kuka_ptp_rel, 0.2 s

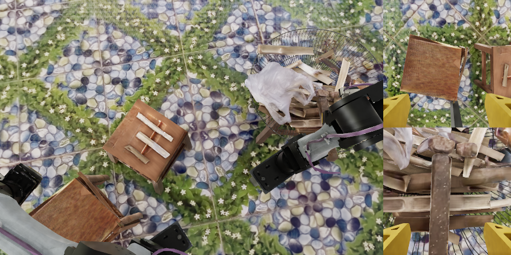R joints -100 90 24 -6 -23 -65, 22 -481 421, 33 -35 -88, -54 -83 13, 62. L joints 29 90 79 -61 3 8, 301 392 616, 28 10 -96, 35 -94 1, 64. Camera 25 86 1348, 24 -16 -96, -55 -83 0

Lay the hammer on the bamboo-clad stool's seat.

R: PTP_REL {A1 4.04, A2 12.36, A3 -1.49, A4 16.30, A5 1.80, A6 5.51}
R: GRIP(62.2)
L: GRIP(63.9)
